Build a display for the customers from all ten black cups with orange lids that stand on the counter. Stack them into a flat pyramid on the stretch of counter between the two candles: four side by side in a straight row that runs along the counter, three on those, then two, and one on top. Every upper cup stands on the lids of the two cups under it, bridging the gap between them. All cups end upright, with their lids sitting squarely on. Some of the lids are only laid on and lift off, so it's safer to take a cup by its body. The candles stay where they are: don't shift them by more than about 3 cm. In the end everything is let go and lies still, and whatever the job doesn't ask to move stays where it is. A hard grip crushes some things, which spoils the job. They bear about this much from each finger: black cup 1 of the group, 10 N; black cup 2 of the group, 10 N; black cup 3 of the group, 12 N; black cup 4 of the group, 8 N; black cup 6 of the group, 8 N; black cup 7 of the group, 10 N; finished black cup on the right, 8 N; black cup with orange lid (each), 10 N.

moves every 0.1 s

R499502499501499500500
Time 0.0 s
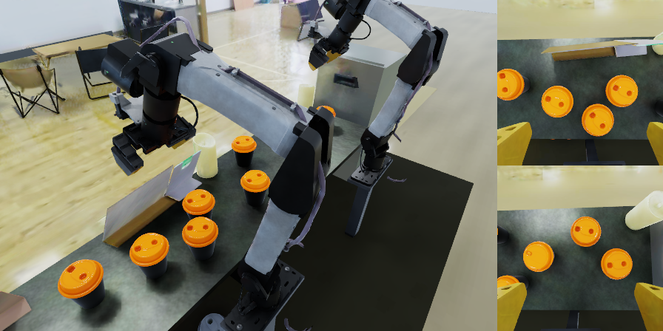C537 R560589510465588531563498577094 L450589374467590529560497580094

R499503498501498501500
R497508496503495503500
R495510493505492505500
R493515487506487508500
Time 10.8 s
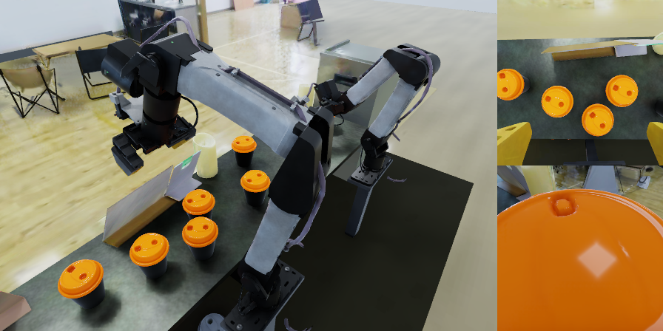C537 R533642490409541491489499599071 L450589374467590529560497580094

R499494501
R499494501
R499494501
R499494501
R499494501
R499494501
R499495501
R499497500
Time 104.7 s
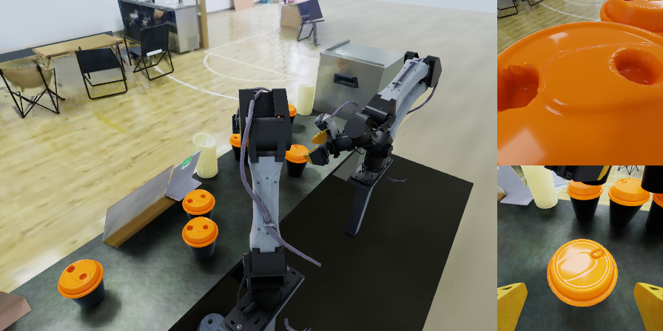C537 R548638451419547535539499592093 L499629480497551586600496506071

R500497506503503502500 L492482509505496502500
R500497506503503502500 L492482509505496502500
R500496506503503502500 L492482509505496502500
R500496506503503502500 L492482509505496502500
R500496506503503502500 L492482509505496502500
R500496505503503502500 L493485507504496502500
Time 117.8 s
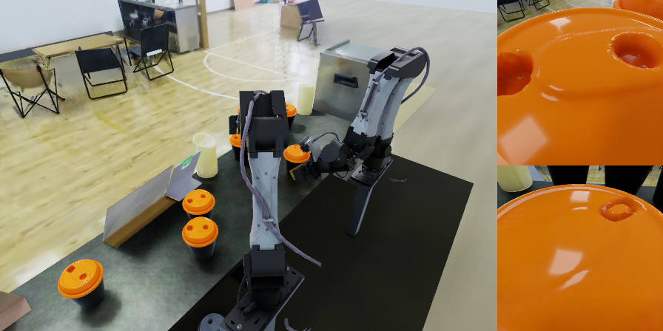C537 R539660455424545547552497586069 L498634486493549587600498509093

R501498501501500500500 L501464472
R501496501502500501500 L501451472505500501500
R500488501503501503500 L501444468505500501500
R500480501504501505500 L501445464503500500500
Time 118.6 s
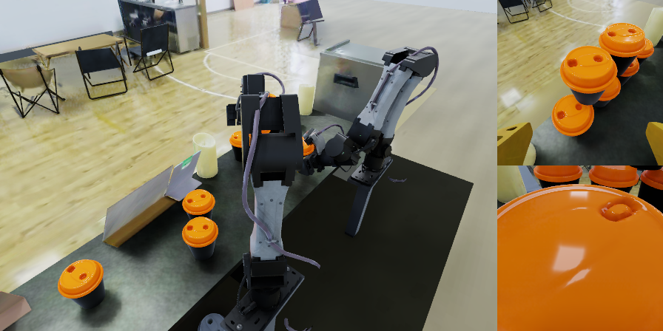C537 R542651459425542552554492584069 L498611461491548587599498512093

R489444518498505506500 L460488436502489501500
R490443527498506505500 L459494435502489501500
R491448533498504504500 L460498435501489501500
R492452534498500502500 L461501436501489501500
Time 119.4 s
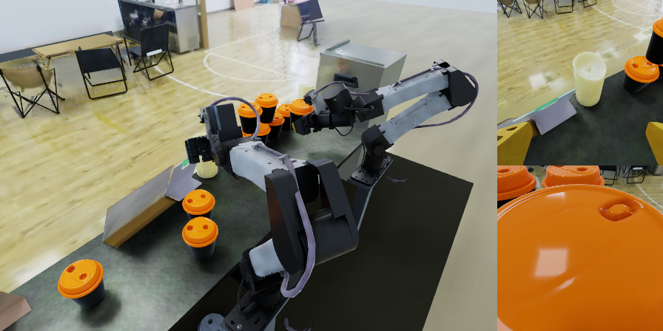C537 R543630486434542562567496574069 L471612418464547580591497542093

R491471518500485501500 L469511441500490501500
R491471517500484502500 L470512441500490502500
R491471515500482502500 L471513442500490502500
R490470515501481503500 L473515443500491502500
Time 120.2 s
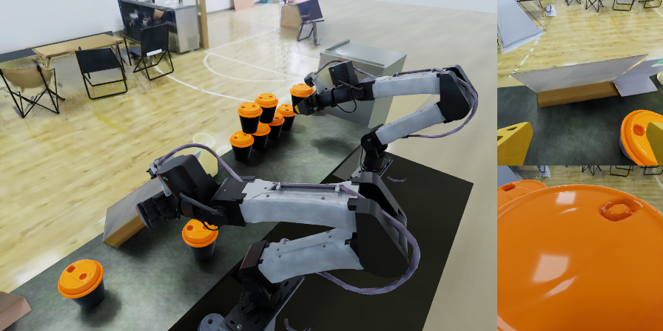C537 R547625506430548552559498581069 L449620378437547561568496573093

R483471521504471505500 L477516449500491502500
R480473521505469506500 L475518449500490502500
R478475520506468506500 L475521449500490502500
R477477520507469507500 L476522449500489502500
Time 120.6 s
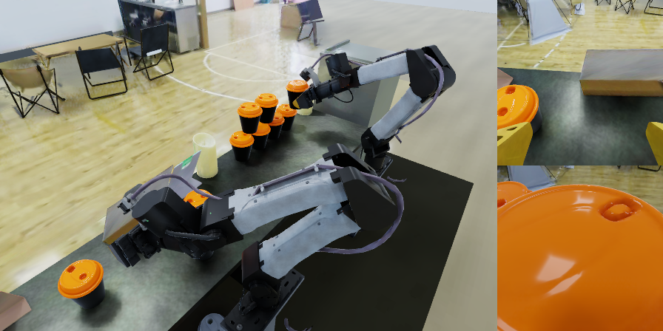C537 R545626517422552535542502591069 L438625358425547547552497585093

R476481517507471507500 L478521450500489501500
R477485514507474507500 L480521452500488501500
R480490509507479506500 L484518460500490501500
R482493507507483506500 L488516467500491500500
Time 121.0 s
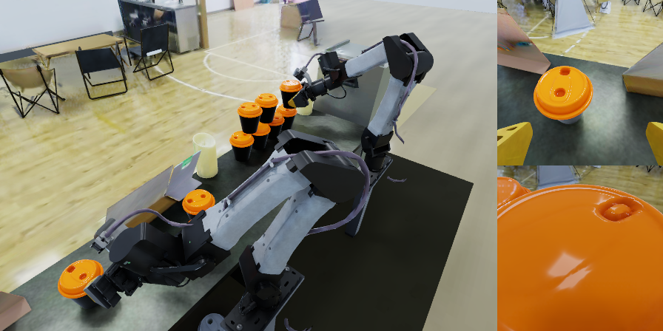C537 R539630524416551517521502598069 L428633339418547532535497594093

R486491504506487506500 L493510478500494500500
R488488504506491507500 L496506484500496501500
R491482503506493507500 L498501490
R492481501505494506500 L500500494
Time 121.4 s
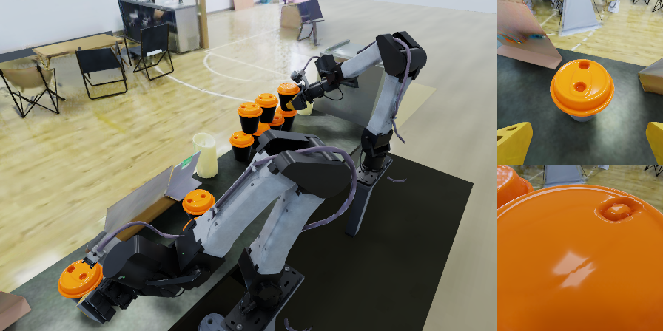C537 R538632525415550514516501599069 L426636334417547529530496595093

R493482500504495505500 L502499497
R494482501504495505500 L502498497
R494482501504495505500 L502498497
R494482501504495505500 L502498497
R494482501503495505500 L502498497
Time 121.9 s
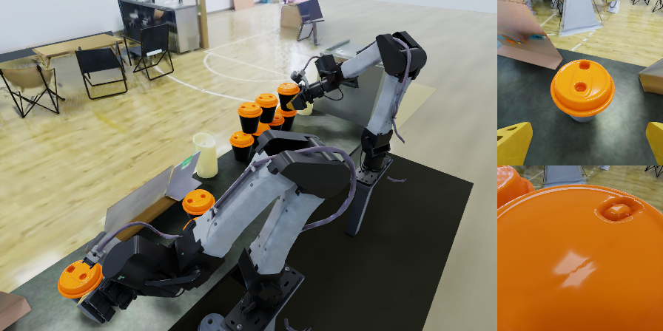C537 R538632525415550513516500599069 L426636334417547529530496595093

R494482501503495505500 L502498497
R495485500503496505500 L502498497
R496488500502497504500 L502498498
R496489500502497503500 L502499500
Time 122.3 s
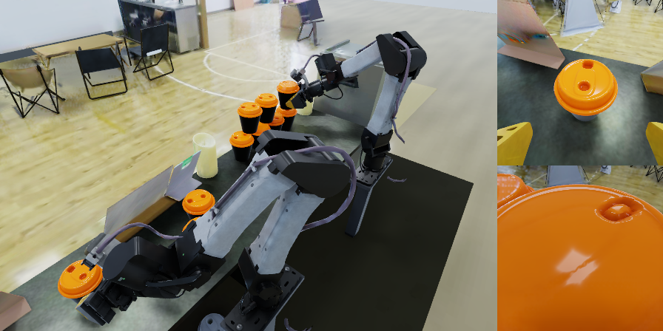C537 R537630525413548513514499599069 L426636333416547527529496596093

R497489500502497503500 L502499501
R497489501502497503500 L501500501
R497489501502497503500
R497489500502497503500 L501499502
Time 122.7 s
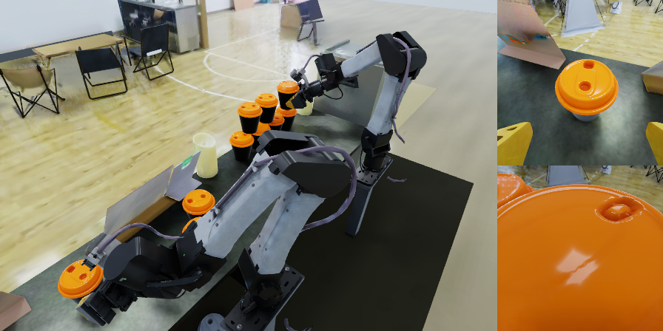C537 R537630525413548512514499599069 L426636333416547527529497596093

R497489501501498503500 L501499502
R497489501501498503500 L501499502
R497489501501498503500 L501500502
R497489501501498503500 L501499502
R497489501501498503500 L501500502
R497490500501498503500
R498493500
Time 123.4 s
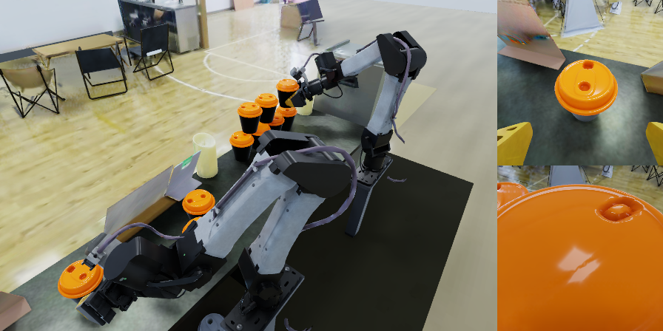C537 R536628525412547511512498599069 L426635333416546527529497596093

R499496500
R500497501
R500497501
R500497501
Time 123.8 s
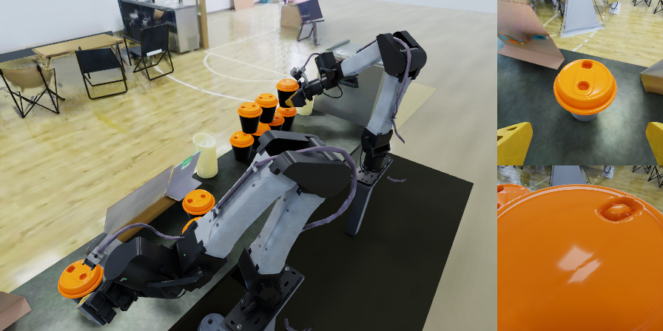C537 R536628525412546511512499599069 L427636333416547528530496595093

R500497501
R500497501
R498498501
R497499501
R493501500
R488504500
R487509499
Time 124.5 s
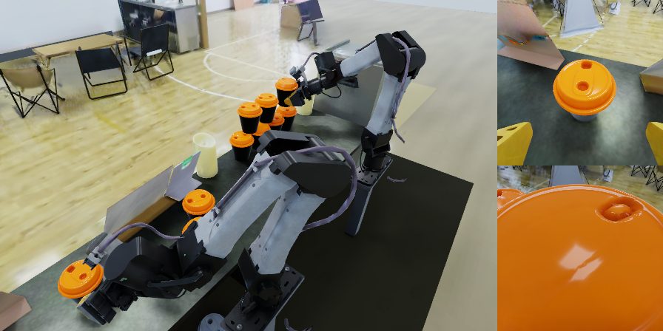C537 R534628526411544511511497599069 L427635334416546528530497595093

R487513497
R490515498
R494515497498501498500
R497517496498502497500
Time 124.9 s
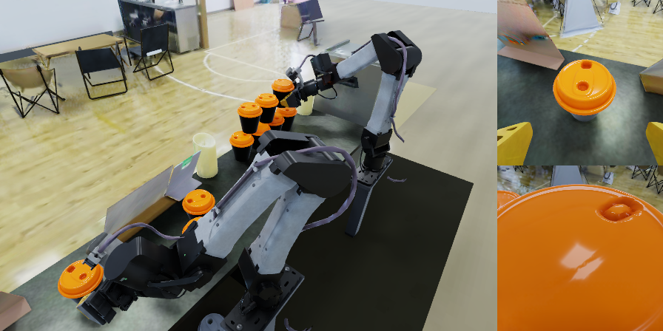C537 R531629526411543511511496599069 L427635334416546528530497595093

R498518496498501497500
R498521495498501497500
R499522494497501497500
R500521492497501497500
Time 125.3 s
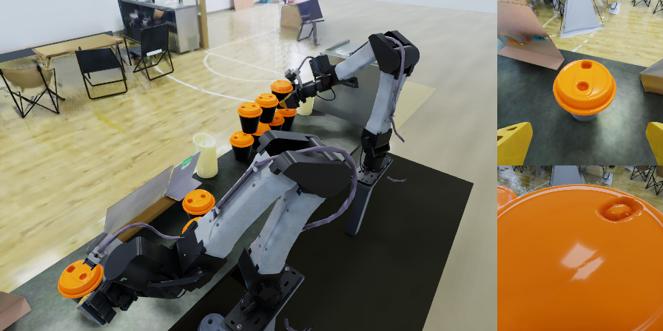C537 R530630527410543512511496599069 L427635334416546528530497595093

R501519493497501497500
R501518493497501497500
R501516493497501497500
R501515493497501497500
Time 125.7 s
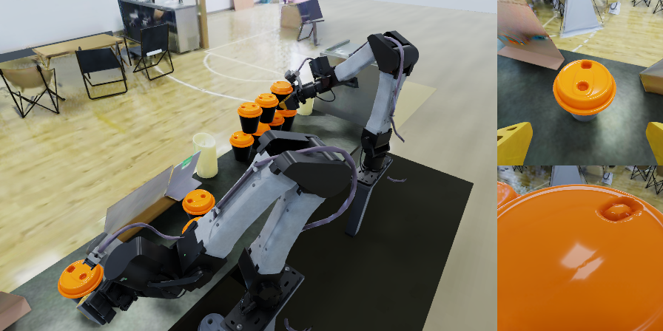C537 R530631527410543512511496599069 L427635334416546528530497595093

R501515493497501497500
R501515493498501497500
R501515493498501497500
R501515493497501497500
R501514493497501497500
R501514493497501497500
R501514493498501497500
R501514493498501497500
R501514493498501497500
R501514493498500497500
R501514493498500497500
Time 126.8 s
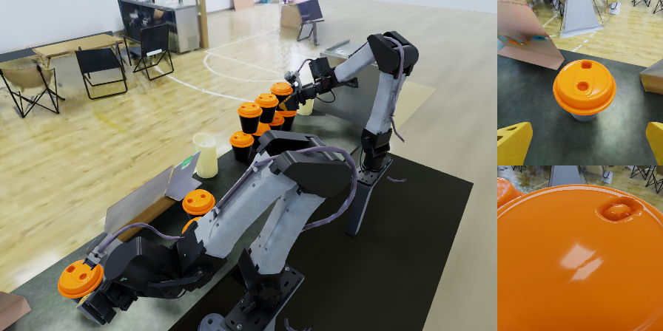C537 R530632526411543512512496599069 L427635334416546528530497595093

R501511495498500497500
R501510495498501498500
R501510495498501498500
R501510495498500498500
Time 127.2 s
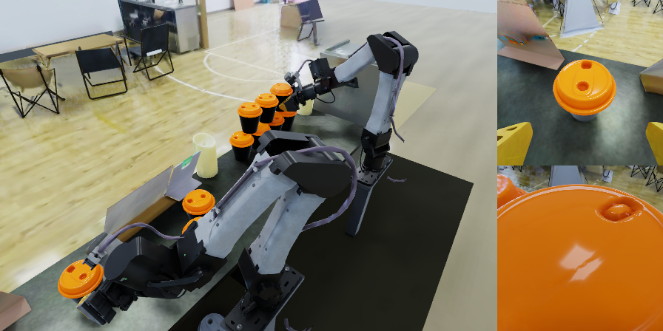C537 R530633526411544512512497599069 L427635334416546528530497595093

R501508496
R501508496
R501508496
R501508496
R501508496
R501508496
R501508496
R500506497
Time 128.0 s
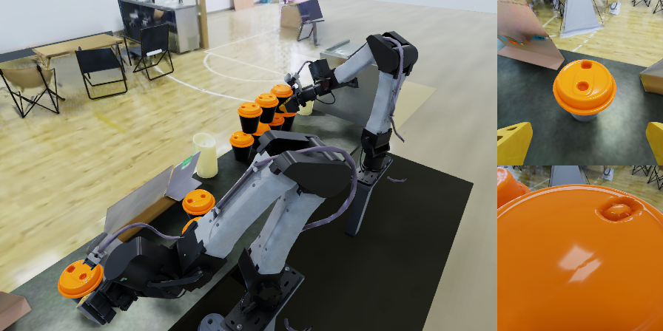C537 R530634525411545511512498599069 L427635334416546528530497595093

R500503498
hold
hold
R500502499500501499525
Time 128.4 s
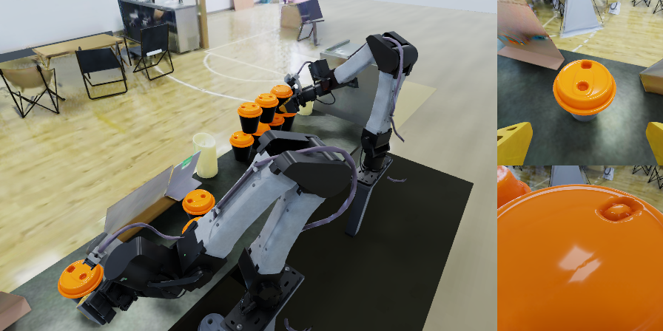C537 R530635525411545511512498599075 L427635334416546528530497595093

R500501499500501499525
R500501500500501499513
hold
hold
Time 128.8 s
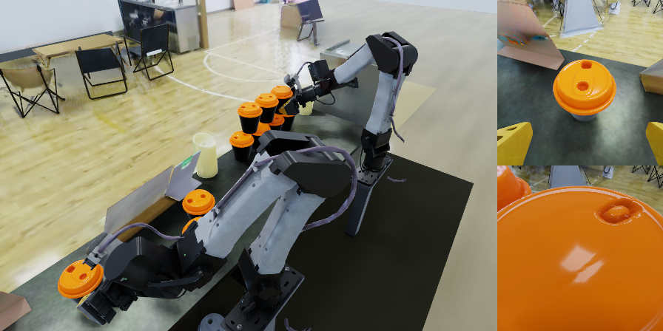C537 R530635525412546512512498599093 L427635334416546528530497595093

hold
R502498499
R504496499
R508492499
R512487499
R514481500503499502500
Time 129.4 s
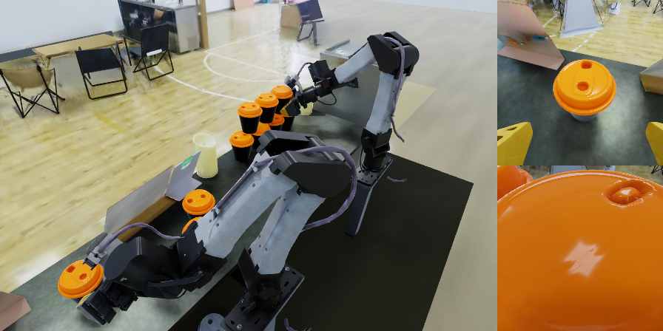C537 R532636523413549510512501599093 L427635334416546528530497595093

R515477501504499503500
R515476501504499504500
R514474501505498504500
R514472501505498504500
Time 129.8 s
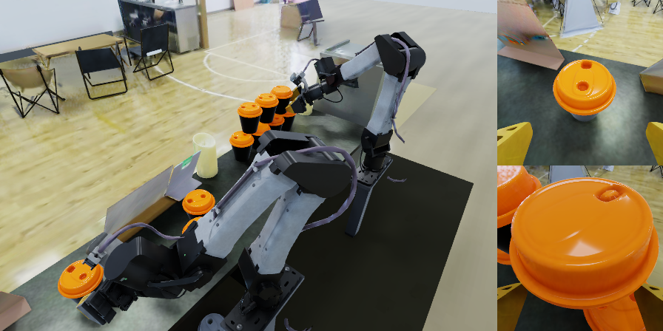C537 R537633523414549511513502599093 L427635334416546528530497595093

R513470501505498504500
R512466503507498504500
R511462505508498505500
R513458505508498505500
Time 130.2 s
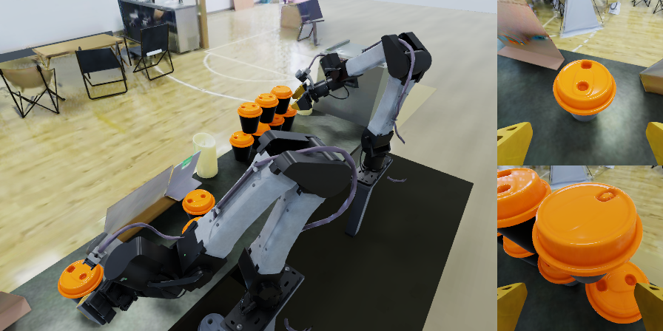C537 R542629521414550510514504599093 L427635334416546528530497595093

R515455504508498505500
R516450497508497505500
R516445489509497506500
R507449473510495506500
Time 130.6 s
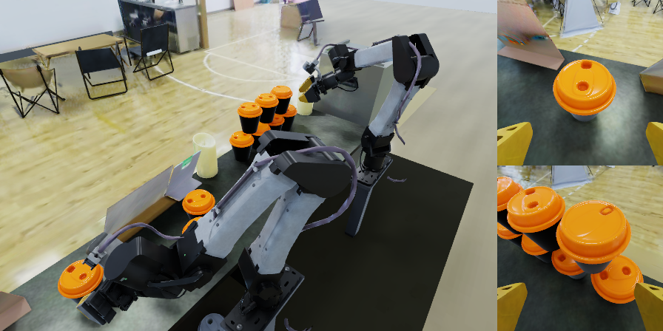C537 R548619518414550509513505599093 L427635334416546528530497595093

R497455459510493506500
R485468447507491505500
R477483438503490503500
R473498438499492501500
